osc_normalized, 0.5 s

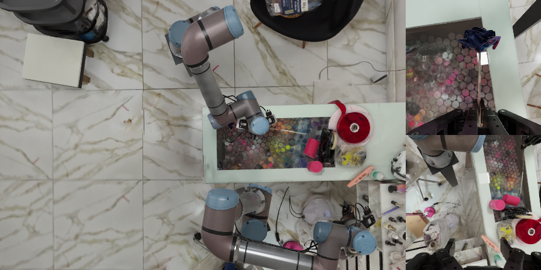R 358 -491 367, 10 7 -99, 47 88 11, 78. L 175 -32 49, 0 0 -100, 48 88 0, 5. Camera 0 10 1981, -4 0 -100, 94 -35 -4

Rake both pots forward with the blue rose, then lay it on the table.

[-0.017, 0.035, -0.051, 0.048, 0.103, -0.117, -0.76, 0.000, 0.001, 0.186, 0.000, 0.000, 0.000, 1.00]
